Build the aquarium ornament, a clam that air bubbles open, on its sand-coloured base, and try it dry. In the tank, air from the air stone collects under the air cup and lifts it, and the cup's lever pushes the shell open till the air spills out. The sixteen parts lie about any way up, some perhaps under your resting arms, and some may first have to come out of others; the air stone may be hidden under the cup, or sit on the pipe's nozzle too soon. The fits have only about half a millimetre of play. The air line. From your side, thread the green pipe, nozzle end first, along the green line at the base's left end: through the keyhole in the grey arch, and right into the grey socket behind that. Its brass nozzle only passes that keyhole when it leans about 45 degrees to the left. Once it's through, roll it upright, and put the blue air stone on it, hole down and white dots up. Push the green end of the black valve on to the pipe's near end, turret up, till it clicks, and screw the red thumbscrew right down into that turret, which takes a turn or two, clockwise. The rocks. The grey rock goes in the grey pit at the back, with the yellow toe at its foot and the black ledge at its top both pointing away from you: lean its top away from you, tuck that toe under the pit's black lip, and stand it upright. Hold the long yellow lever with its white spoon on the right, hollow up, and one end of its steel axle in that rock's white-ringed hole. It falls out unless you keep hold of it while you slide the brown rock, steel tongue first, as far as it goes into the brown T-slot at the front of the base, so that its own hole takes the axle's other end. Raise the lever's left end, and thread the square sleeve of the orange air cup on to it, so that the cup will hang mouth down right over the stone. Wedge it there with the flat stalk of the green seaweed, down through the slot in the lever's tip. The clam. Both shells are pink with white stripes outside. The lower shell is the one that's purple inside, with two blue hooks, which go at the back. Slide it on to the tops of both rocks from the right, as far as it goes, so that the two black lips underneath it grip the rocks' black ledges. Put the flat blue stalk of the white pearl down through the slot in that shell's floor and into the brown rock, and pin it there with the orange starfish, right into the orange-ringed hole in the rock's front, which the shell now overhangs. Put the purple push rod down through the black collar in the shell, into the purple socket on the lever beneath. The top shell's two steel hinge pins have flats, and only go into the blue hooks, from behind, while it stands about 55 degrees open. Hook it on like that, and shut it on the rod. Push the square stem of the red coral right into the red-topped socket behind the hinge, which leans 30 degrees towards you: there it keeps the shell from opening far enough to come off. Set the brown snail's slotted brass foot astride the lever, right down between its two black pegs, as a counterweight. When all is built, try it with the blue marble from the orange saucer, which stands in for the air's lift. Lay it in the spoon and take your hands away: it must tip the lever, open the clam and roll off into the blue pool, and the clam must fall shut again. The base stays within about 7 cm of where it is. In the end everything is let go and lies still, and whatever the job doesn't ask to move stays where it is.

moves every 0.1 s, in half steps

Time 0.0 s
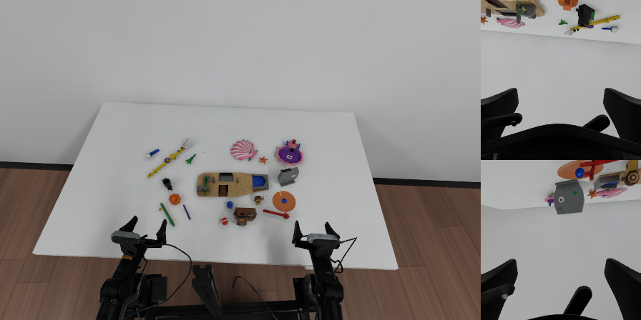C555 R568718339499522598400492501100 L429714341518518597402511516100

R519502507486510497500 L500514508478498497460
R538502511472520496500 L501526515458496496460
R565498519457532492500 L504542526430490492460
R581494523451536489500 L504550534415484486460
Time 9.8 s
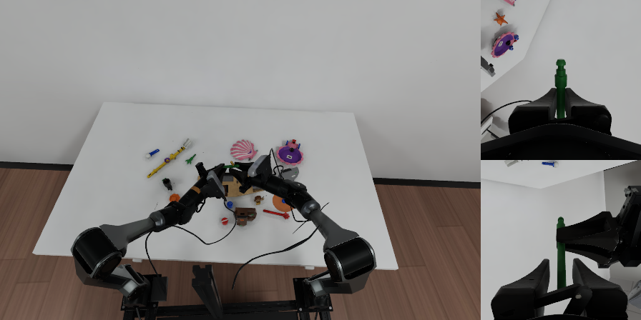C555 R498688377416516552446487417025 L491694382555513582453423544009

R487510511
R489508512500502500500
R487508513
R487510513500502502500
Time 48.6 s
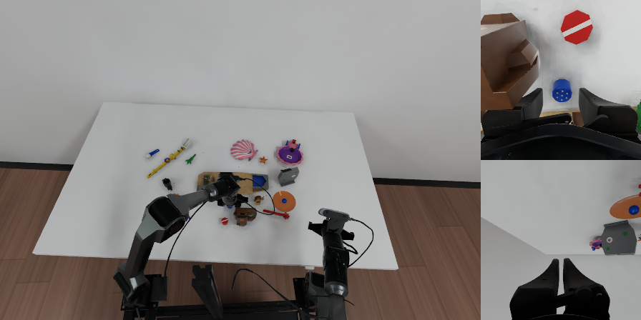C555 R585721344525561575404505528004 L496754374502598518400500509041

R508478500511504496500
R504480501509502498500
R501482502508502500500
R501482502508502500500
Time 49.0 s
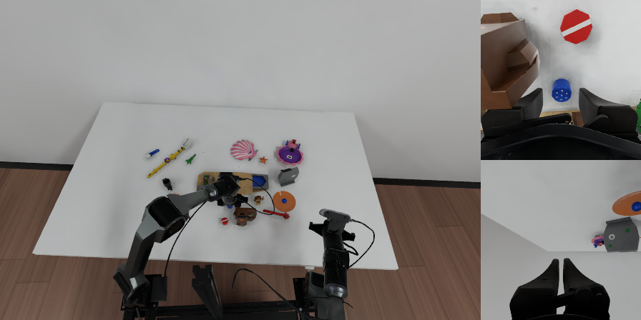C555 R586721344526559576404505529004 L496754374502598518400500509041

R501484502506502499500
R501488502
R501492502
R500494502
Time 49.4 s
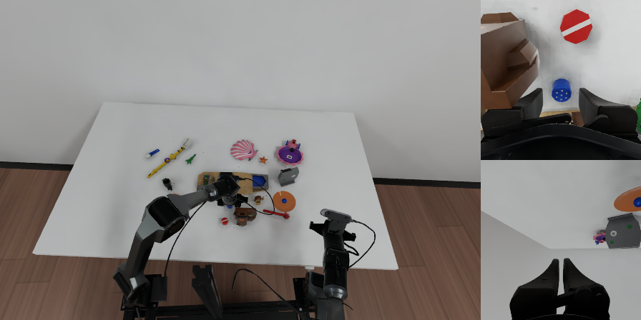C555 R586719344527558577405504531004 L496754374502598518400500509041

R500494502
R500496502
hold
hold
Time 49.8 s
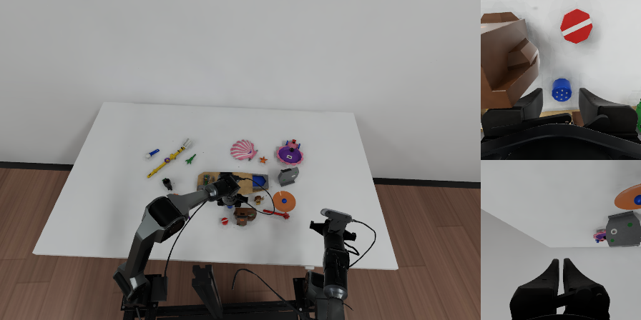C555 R586719344528557577405504531004 L496754374502598518400500509041

hold
L500510500
L501516502
L501520502
L500516502
L500514502
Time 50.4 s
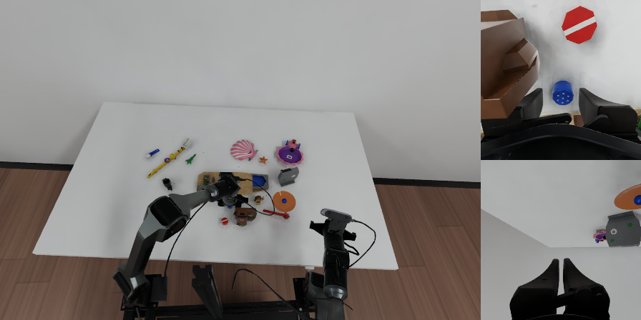C555 R586719344528557577405504531004 L496756374502598518400500509041

L498516501
L498520501
L498520501
L496516499
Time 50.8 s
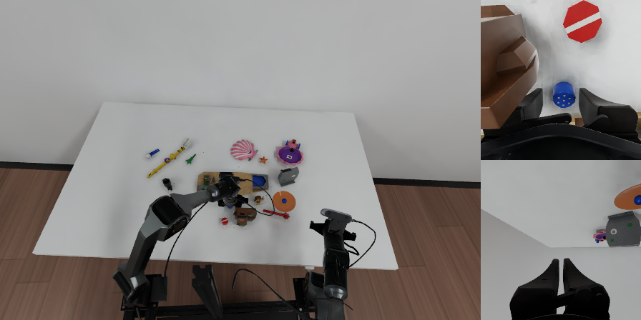C555 R586719344528557577405504531004 L496758375502598518400501509041

L497510497
L497506497500498500495
L495506495498498501495
L495506495498500501493
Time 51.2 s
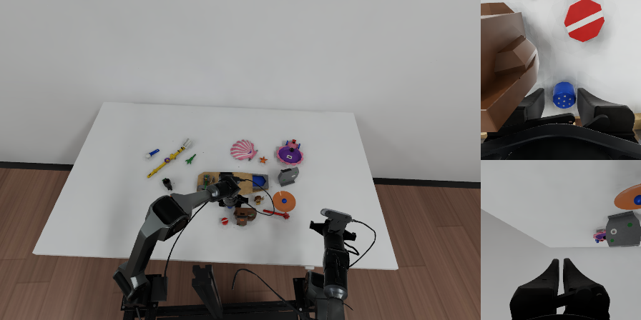C555 R586719344528557577405504531004 L496759375502598518400501508036

L495506495498500501493
L495504495498500501493
L497504495500500502493
L497502495500500502493
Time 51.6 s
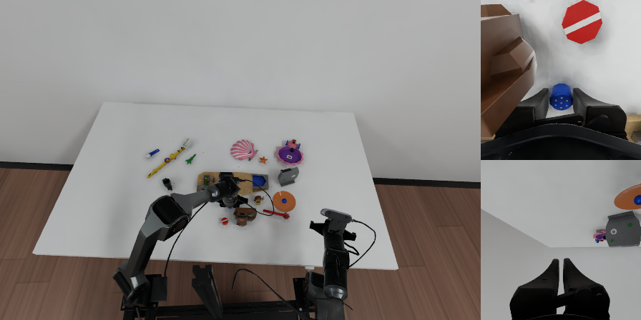C555 R586719344528557577405504531004 L496759375502598518400500508027

L499502498500500500493
L500500498500500500493
L500500498500500500495
L500500498500500500495
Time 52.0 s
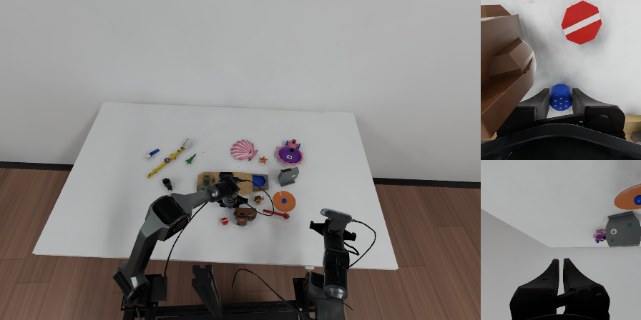C555 R586719344528557577405504531004 L496759375502598518400500508026

L500500498500500500507
hold
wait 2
L490472506
L485444513
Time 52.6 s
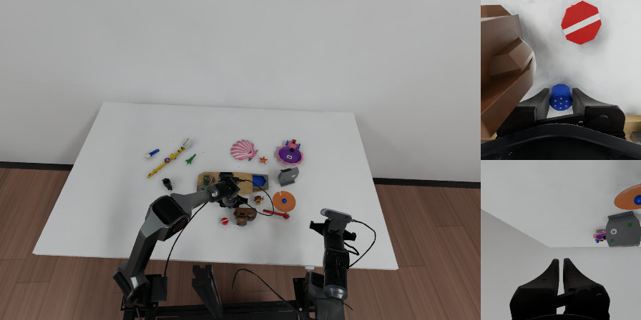C555 R586719344528557577405504531004 L496759375502598518400500508026

L452438548498496500500
L424438587497494495500
L406444611500492492500
L401448616502494492500
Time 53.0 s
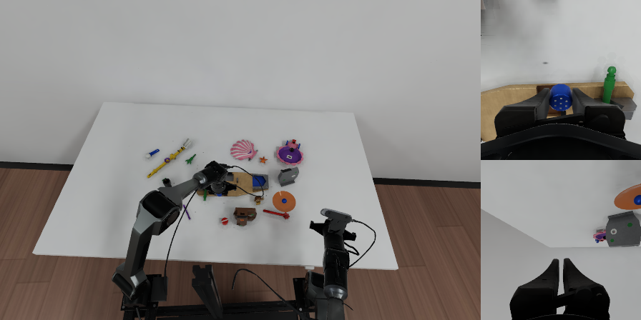C555 R586719344528557577405504531004 L484752385501599516400500504026

L412454603504496493500
L424460589504498493500
L450488562502500492500
L471508545501502494500
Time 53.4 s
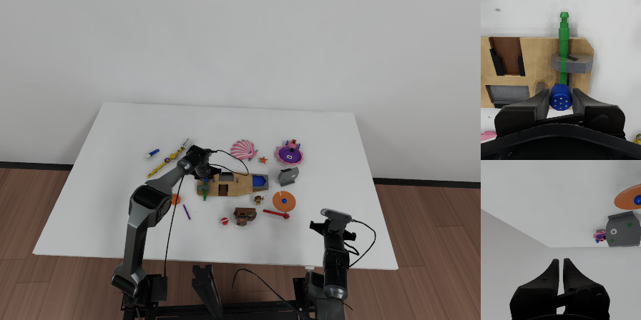C555 R586719344528557577405504531004 L468748401503599517400503500026

L492510525501504494500
L504502517503504495500
L511492515505502495500
L511490513505502495500
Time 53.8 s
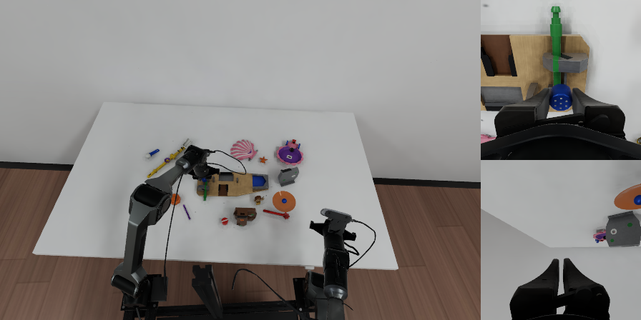C555 R586719344528557577405504531004 L467750402503599516400503501026

L509490512505502495500
L510490511505502497500
L508490510
L506492508
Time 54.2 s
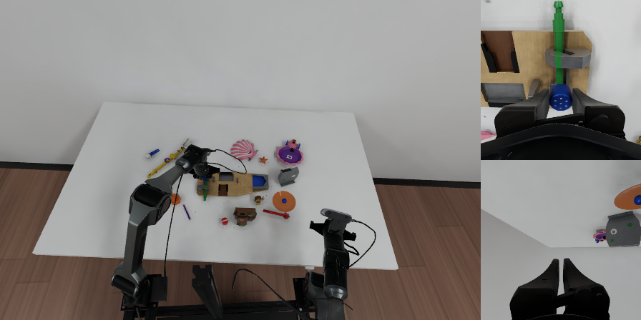C555 R586719344528557577405504531004 L468749403505598517400504501026

L503496505
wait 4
L500502502
L502508500
L502514499
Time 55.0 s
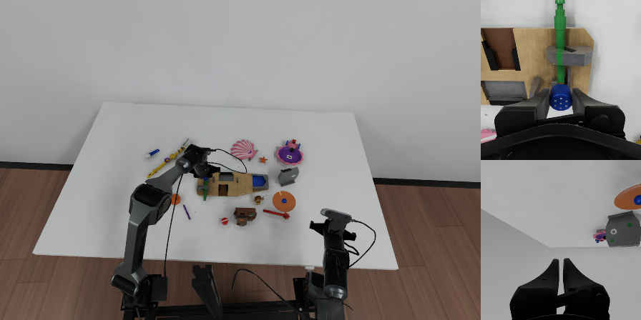C555 R586719344528557577405504531004 L468749403505598518400505502026

L504516499
L503518497
L499516494
L499512494
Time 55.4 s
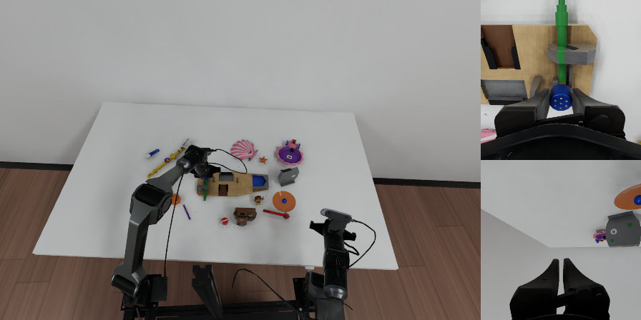C555 R586719344528557577405504531004 L469750404505598519400505502026

L498512491
L500512492
L500512492
L498512491
L497510493
L497508495
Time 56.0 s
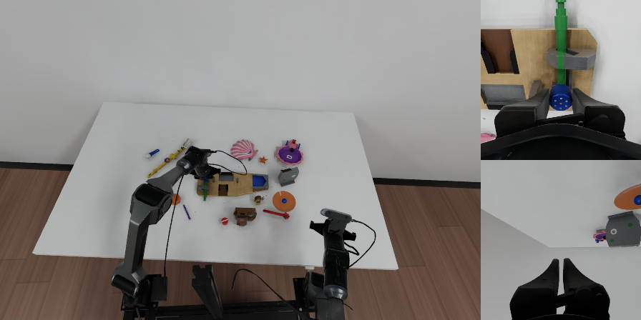C555 R586719344528557577405504531004 L469752403505598518400505502026

hold
hold
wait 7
L504498499501500506500
L506500499499500512500
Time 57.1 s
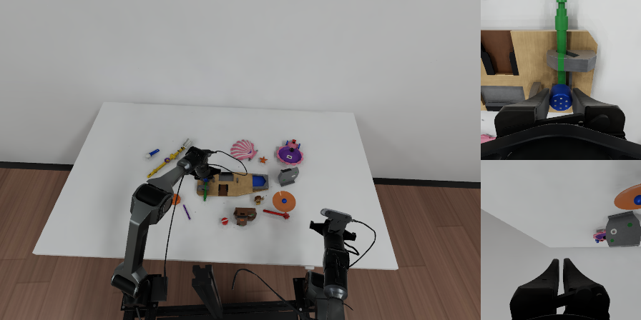C555 R586719344528557577405504531004 L469752403504598518400504501026

L501500502500500510500
L495502505
L491504504
L491506504
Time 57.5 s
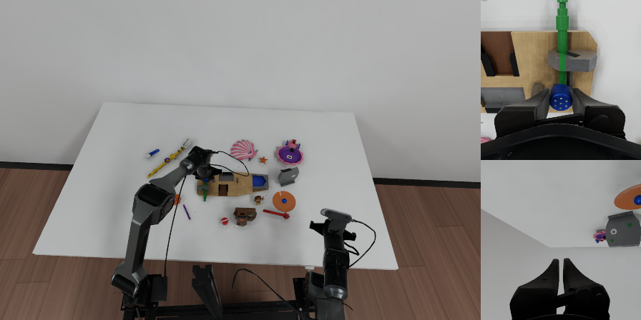C555 R586719344528557577405504531004 L469752403501598518400501501026

L495508503
L501510502
L501514502
L499514504
L499512504
L499510504
L500510502
L500510502
L500510502
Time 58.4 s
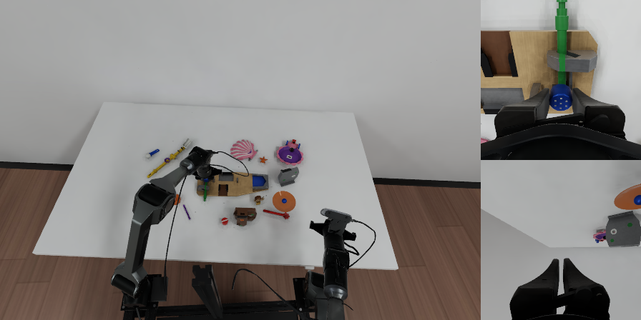C555 R586719344528557577405504531004 L469752403500598518400500501026

L500508502
L500508500
L500506500
hold
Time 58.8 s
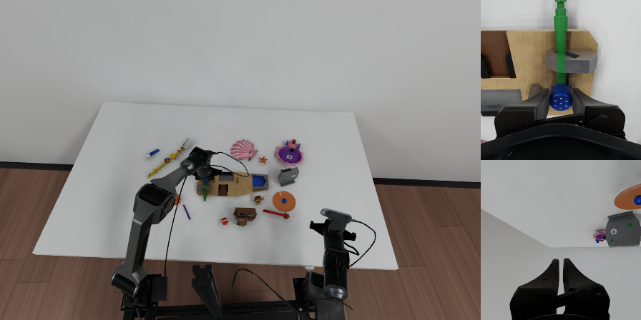C555 R586719344528557577405504531004 L469754404500598518400500501026

hold
hold
hold
L500498498500502500514
L500498500500502500509
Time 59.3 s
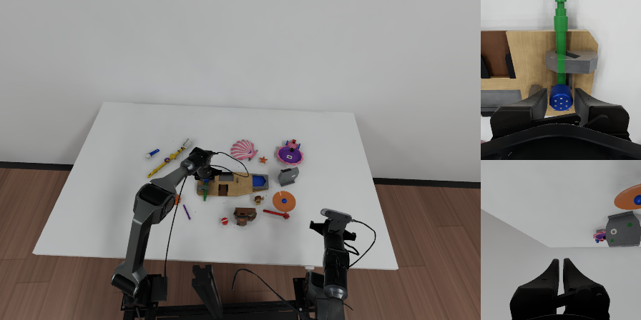C555 R586719344528557577405504531004 L469754404500598518400500501033

hold
hold
hold
hold
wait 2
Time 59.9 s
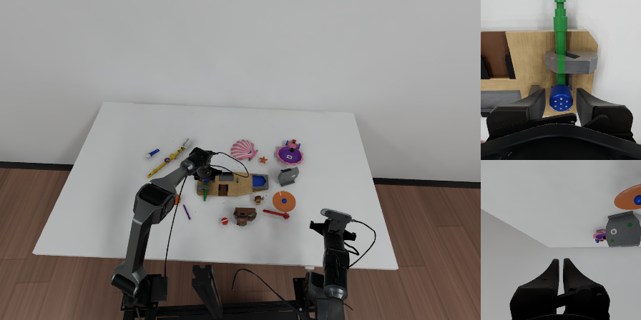C555 R586719344528557577405504531004 L469754404500598518400500502035

hold
hold
R486510532493486494540 L498468491
R473520561484474490540 L496438483
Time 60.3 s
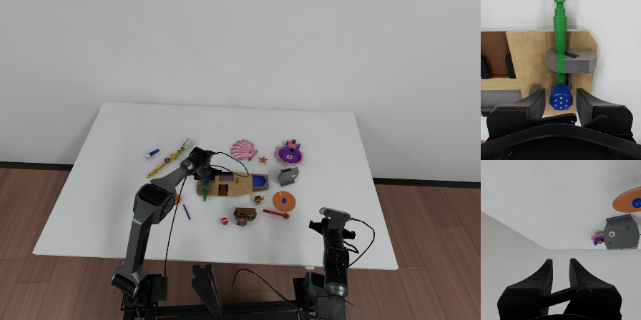C555 R586720345526558577404505529018 L469754404500598518400500502035

R462528608483464486540 L464428452502504499500
R457530640488460483540 L432432424505506497500
R446534652496456489540 L407444404509508496500
R436536651501456496531 L397448404516506493500
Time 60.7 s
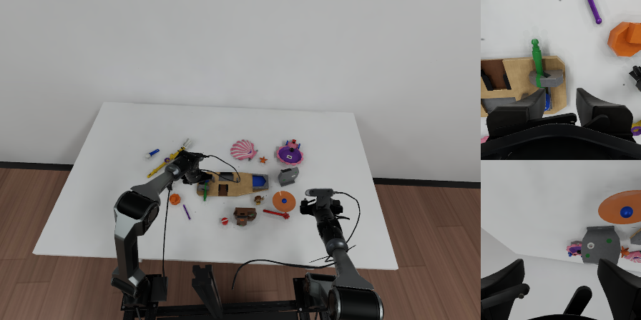C555 R578727368512566574401515503089 L458741390501598520400500507035

R433544634501458504515 L397448404524506493500
R434544622502462511505 L401448405529504492500
R438542607502464517500 L403450405535500492500
R442540597501466521500 L403450407541498493500
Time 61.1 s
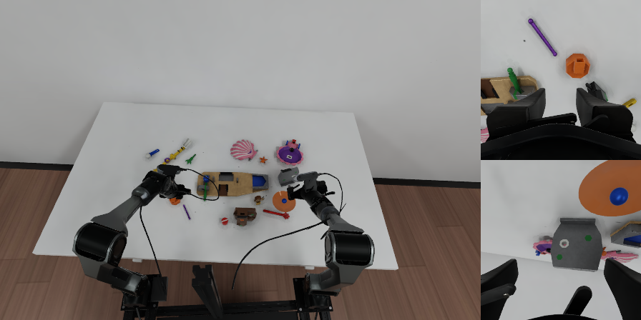C555 R568735388492566575402510481099 L441732373505594534400502509035

R454534584501472521500 L404452410548494495500
R462530573500476518500 L408452412554490498500
R473532553500484510500 L414456420559484502500
R480534541501492506500 L417458425563482503500
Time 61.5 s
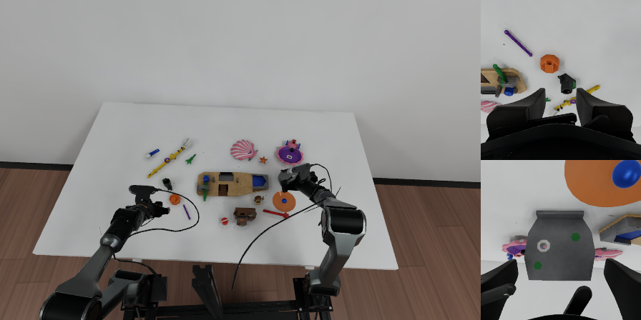C555 R561742400476565572405501468099 L426725357504579561400502504035

R493522521 L426462439560480506500
R497508512 L436466450555482511500
R501496504 L461478472535486506500
R500494502 L480486489518492504500
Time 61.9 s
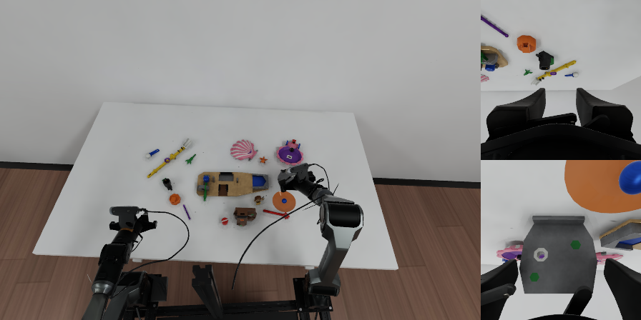C555 R561744402475565572406500467099 L417720349495560580400497496035

R500494502 L492494500506496499500
R500494502 L495494503
R501496502 L497496503
R502496500 L497496503
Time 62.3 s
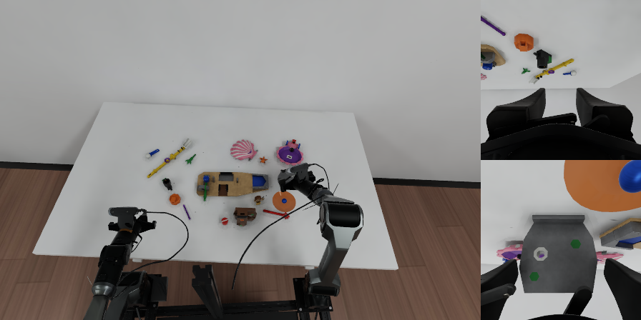C555 R560744402475564572406500467099 L416719349494559580400497495035

L500496502
hold
hold
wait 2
R499504506
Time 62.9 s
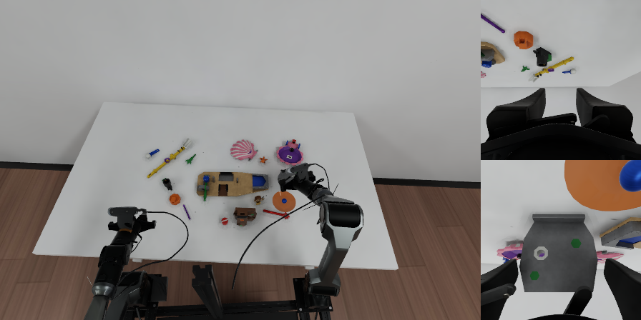C555 R560744402475564572406500467099 L416719349494559581400497495035

R497508512
R496510516
R494516515
R492518515500502500500
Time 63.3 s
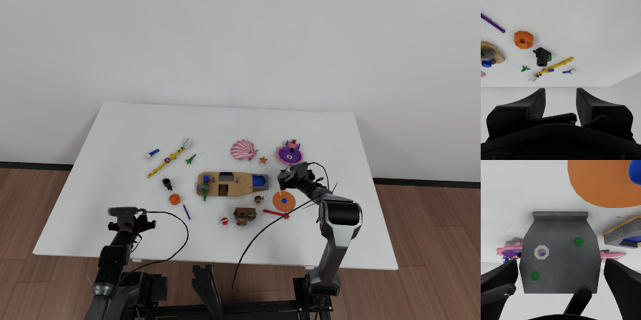C555 R560745404475564573405500468099 L416719349494559581400498494035

R493520513
R495516511
R498512508
R497510505
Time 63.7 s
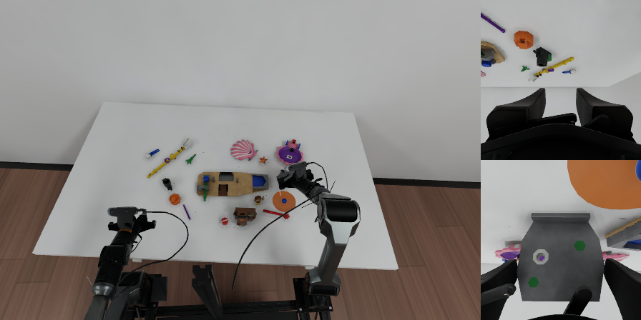C555 R560746406476563574405501469099 L416719349494559581400498494035

R498508501498498500460
R498508501498498500460
R498508501498500500460
R498508501498500500460
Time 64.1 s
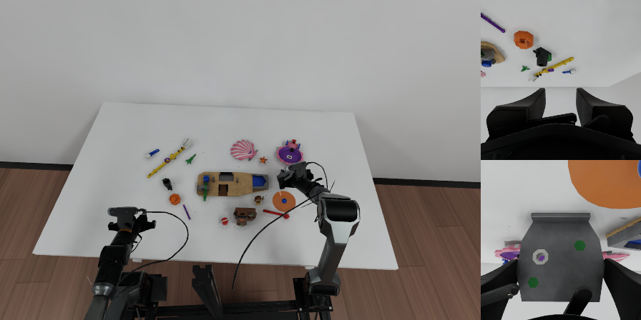C555 R560746406476563574405501469095 L416719349494559581400498494035

R498508500498498500460
R499508498
R499508498
R499506498
R499506498
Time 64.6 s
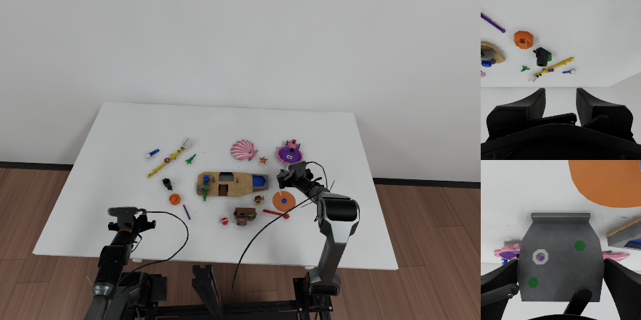C555 R560746406476563574405501468095 L416719349494559581400498494035

R499506496
R501506496
R501506496
R501506496
R501506496
R501504496
R501504496
R500504498
R500504498
R500504498
R500504498
R500504498
R500504498
R500504498
R500504498
hold
R500504498
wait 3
R499478498
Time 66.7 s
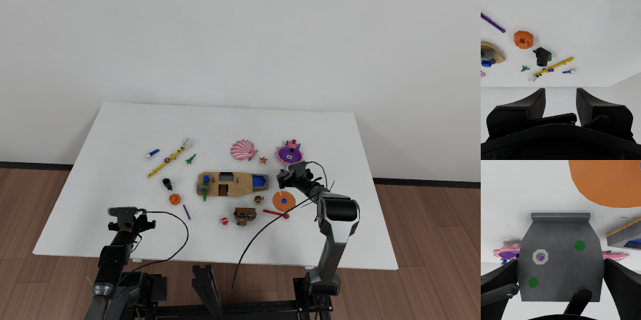C555 R559746406475563574405501468095 L416719349494559581400498494035

R497454497
R458438504498506491490
R418420518502508482490
R377410535507512479490
